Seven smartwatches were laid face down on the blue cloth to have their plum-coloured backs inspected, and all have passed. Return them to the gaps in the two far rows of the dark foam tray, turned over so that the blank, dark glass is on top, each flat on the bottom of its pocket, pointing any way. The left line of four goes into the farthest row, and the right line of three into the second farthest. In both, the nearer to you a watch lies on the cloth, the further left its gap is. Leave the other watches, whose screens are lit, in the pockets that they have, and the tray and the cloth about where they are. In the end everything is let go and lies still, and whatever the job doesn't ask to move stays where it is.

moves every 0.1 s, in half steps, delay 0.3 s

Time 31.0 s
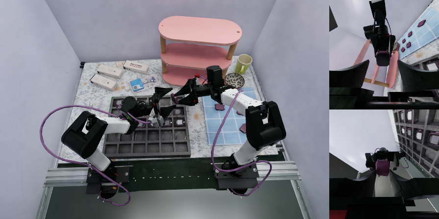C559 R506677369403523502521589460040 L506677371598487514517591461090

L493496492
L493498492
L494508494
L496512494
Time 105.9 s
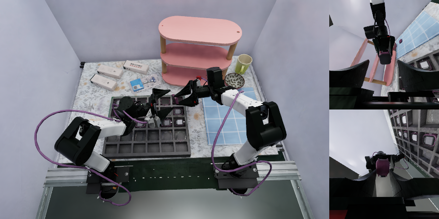C559 R507679370404527505522587457040 L503677368599490513514589456090

R498494504 L511486513510496493500
R498496504 L507480508510496493500
L506476506512496493500
L504474506510498493500
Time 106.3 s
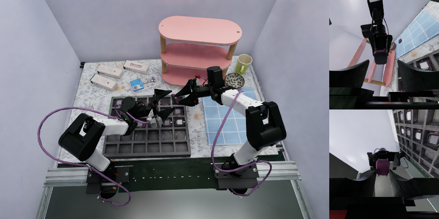C559 R506677369403523502520590460040 L505680369599491513514589456090

L504476506510498495500
L504478506510498495500
L502480504510498495500
L502484504508498495500
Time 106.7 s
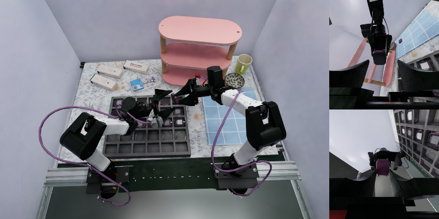C559 R506677369403522502520590460040 L505680369599490513515589456090

L502488502506498496500
L502492502
L500496500
hold
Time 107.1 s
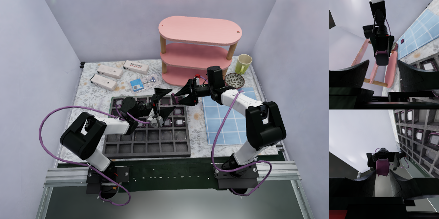C559 R506677369403522502520590460040 L505678369598488513517590459090

hold
hold
hold
L500502500498500500460
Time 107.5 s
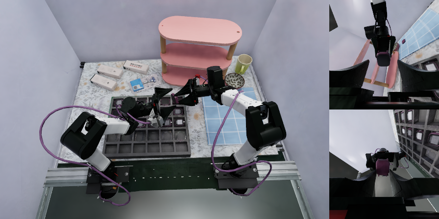C559 R506677369403522502520590460040 L506677370598487514518590461090

L500502500498500500460
L500502500498500500460
L500502500498500500476
L500502500498500500480
L500500500500500500488
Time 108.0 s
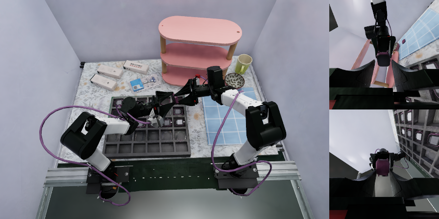C559 R506677370403523503520590460040 L506677370598487514518590461050

L498500500500500500489
L498500500500500500489
R500502498500500500525
R500500498500500500525
R502502498500500500522
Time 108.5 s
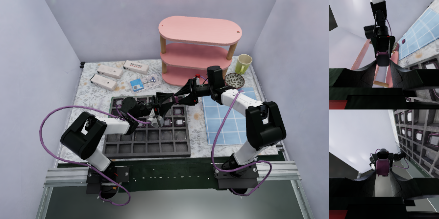C559 R506677370403523503520589460040 L506677370598487514518590461041

R502502500
R500502498
R500500498
hold
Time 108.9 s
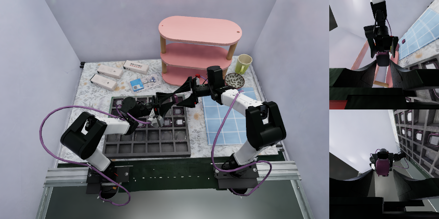C559 R506677370403523503520589460063 L506677370598487514518590461041

R524504507498504494500 L482502493494498504490
R545506517495510490500 L467504488490496507490
R563510522491520479500 L457510485481492515490
R576508529492530473500 L451516485473490522490
R581514525490534465500 L454532491464488530490
R583514519488534463500 L456552497456486535490
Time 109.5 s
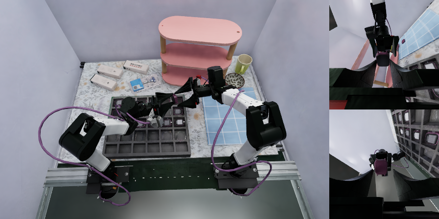C559 R509678370403526504521588457063 L504676369598488514517590460041

R589520519488534461500 L460566506452482537490
R595528520486536459500 L461564512454482537490
R599534518484534459500 L461554516458482537490
R599534516484532459500 L461550516460482536490
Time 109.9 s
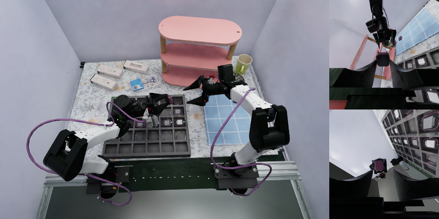C559 R520680375410539517525581447063 L498675366598498520512586450041

R575522511490522467500 L469540510468486528490
R576524509490522467500 L470540506470488528490
R578528509488522467500 L470538506470490528490
R571526510490520471500 L473524508477492523490
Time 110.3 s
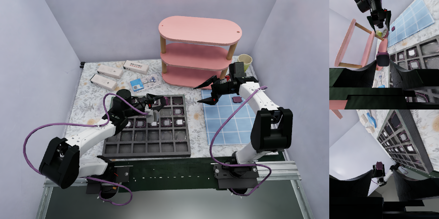C559 R534684380422556528528571436063 L493681369595517528505576436041

R579528515488522469500 L473524512477490523490
R583536515486522467500 L473538510474490526490
R573534515486520471500 L477542509474492524490
R583542517484522469500 L475540511474492526490
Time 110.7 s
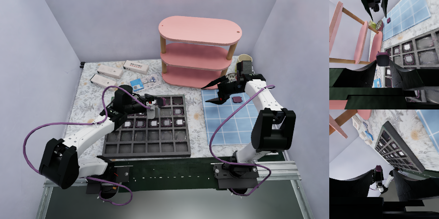C559 R544687381434567533530564429063 L490684370590530530501569427041

R585546515482522467500 L473540512472490526490
R577540515484518471500 L477532511477492523490
R583542515484520469500 L477536511474492524490
R587544515482522467500 L475540509472492526490
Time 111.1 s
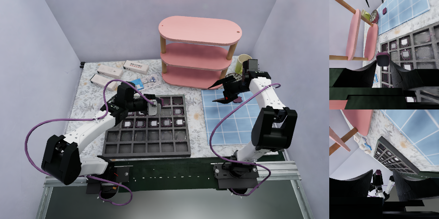C559 R554691384446577535530556423063 L487689372585543530498560420041

R577538513484520471500 L479534509477492523490
R583542515482522467500 L477536511474492524490
R587546517480524465500 L475540509472492526490
R575540515484520471500 L480532507477494523490
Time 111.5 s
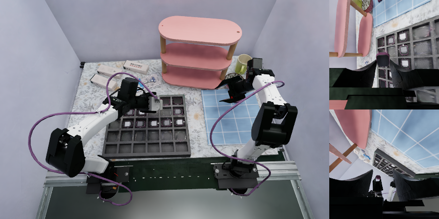C559 R564696387461585534528547416063 L485693375578555529496550414041

R581544515482524469500 L477538509474492524490
R585548515478528465500 L476544505470492528490
R571536514482524471500 L480534503475494522490
R575540517480526467500 L480538503472492524490
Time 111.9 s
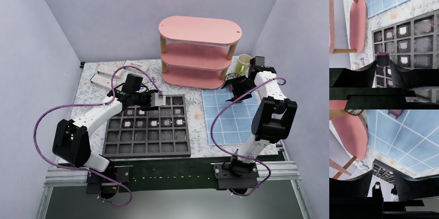C559 R574701390475592531527537411063 L483698377571566526495541409041

R579546515478528465500 L478544499470492526490
R587552519475532458500 L480546501466490532490
R587556521473534456500 L482552501464488534490
R568544510478528465500 L481542491468490526490
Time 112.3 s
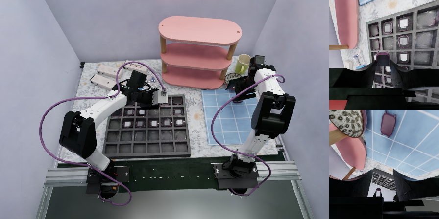C559 R582707393490596526524528407063 L481703379562576521495531405041

R556538505478526465500 L481538483468492524490
R548532505480524467500 L485532479471492522490
R544530509480522467500 L491530483471494522490
R536534508482520471500 L493532482473494520490
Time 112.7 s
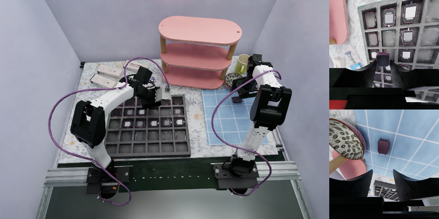C559 R592714397509598517515515402063 L479710383550585515497519402041

R528532500482516475500 L493532476475496518490
R526526498483514479500 L494526472479498515490
R524520497487512479500 L496520474481498511490
R520518497487512481500 L497516478483498509490
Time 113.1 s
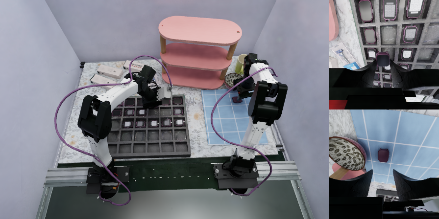C559 R596718400521597509509508401063 L478715384542591509499510401041

R518518495487512481500 L497516480483498509490
R518518499487510483500 L499518480483500509490
R518516495489508485500 L499514478483500509490
R517512491491506487500 L499508478486500507490
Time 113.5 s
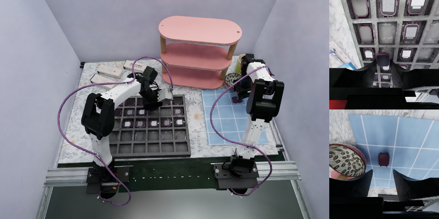C559 R597721401527596505505504400063 L477718384537593505500505400041

R515508487491506489500 L501502478488500505490
R513504487493504490500 L501500478490500503490
R511506487493504492500 L501500478490502503490
R511506489493504492500 L501502478490502501490
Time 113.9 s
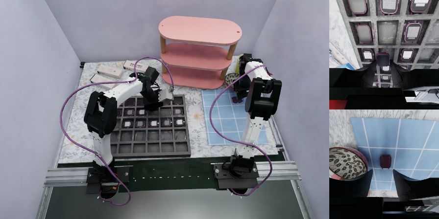C559 R598722403530595503503502400063 L477720384535594503501503400041

R509506489492502494500 L501502480490502501490
R506504492494502496500 L501502486492502502490
R504502496 L501502490
L502500494
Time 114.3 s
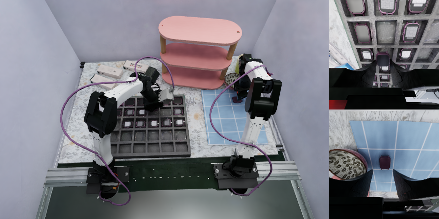C559 R599723402532595501502501400063 L477719383534594502501501400041

L502500496
L504500498
hold
hold
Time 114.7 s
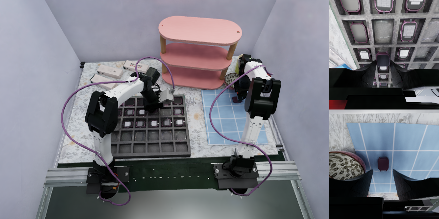C559 R600723401534594499501499400063 L477720381532595499501498400041

hold
hold
hold
hold
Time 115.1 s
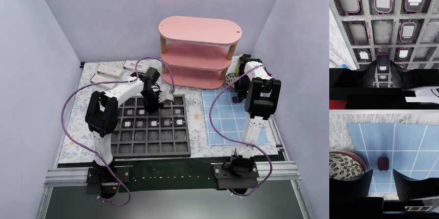C559 R600723402534594499501499400063 L477720381533594498501498400041

R496514500500498500492 L504514502
R494530500500498500492 L506528500502502498490
R494542498500498500494 L506528500
R494552494 L502528498
R496554492 L498522496
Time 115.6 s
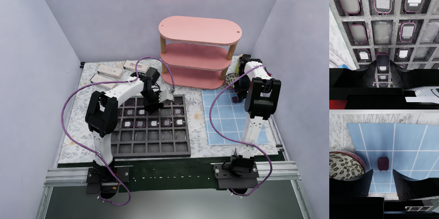C559 R600723402534594499501499400059 L477720381533594498500498400041

R498540496 L496516496
R500528496 L496516494
R498518496 L494516494
R498516492 L494514494
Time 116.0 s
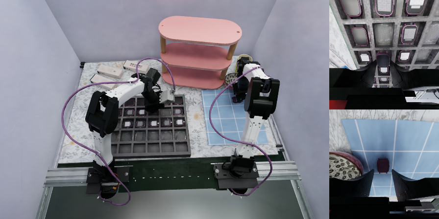C559 R599728401534594499501498400056 L478721382534594500500500400041

R499516490 L496510496
R499516490 L498506500
R499514490 L498508500
R498508496 L500512502
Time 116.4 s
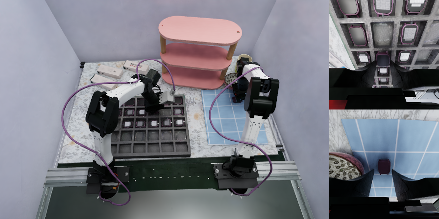C559 R599729402534594500501499400056 L478723381534594499500499400041

L498518500
L500520502
L500520502
L500514502
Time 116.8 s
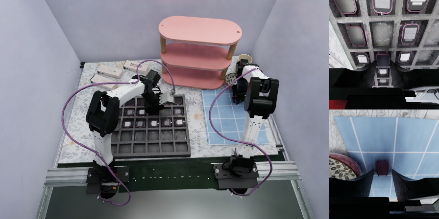C559 R599731401534594499501498400056 L478724381534594498500498400041

L500508502
hold
hold
hold
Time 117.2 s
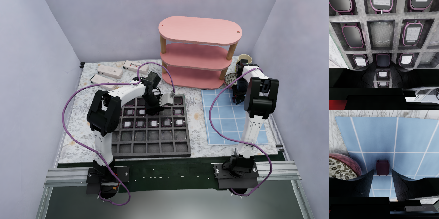C559 R599731401534594499501498400056 L478727381534594498500498400041

hold
R500500498498500500473 L500498500500500500514
R500500498498500500473 L500498500500500500506
R500500498498500500480
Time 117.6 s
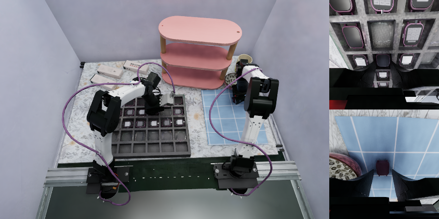C559 R599731401534594499501498400056 L478727381534594499500499400041

R500500500500500500490
R502500502500500500490
R502500502500500500490
R495474490502498502490 L498486500
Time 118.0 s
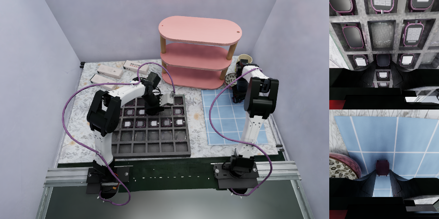C559 R599731401534594499501498400040 L478727381534594499500499400043

R489450477 L498474500
R478434471509490517490 L498452500
R464416464516482529490 L498432500
R452404467524476540490 L500408500511502489500
R443400474527472546490 L500396498521504477500
R437408476527470548490 L500388492532508466540
R427418474525468550490 L500384492541510458540
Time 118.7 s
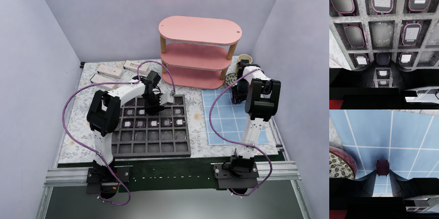C559 R596726397528596501506499400040 L478725381534594498500498400045

R416422469525466552490 L504394496543512455536
R410420468525466552490 L506404500545512455508
R406416472527466552490 L510412501545512455505
R402416472527468552490 L514414497547514455500
